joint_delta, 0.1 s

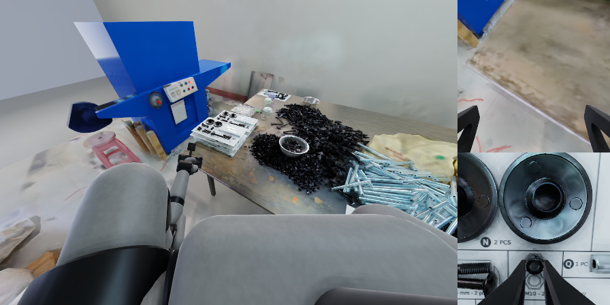R joints 43 37 59 -103 35 67 -21, 162 -591 24, 25 -18 -95, -61 -79 -1, 15. L joints 5 15 1 -97 0 39 0, 594 294 73, 75 15 -64, 0 -97 -23, 89. Torso joints 669. Base. Camera 65 60 685, 70 0 -72, -1 -100 0

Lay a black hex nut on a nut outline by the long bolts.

R497500499503499496501512 B500500500
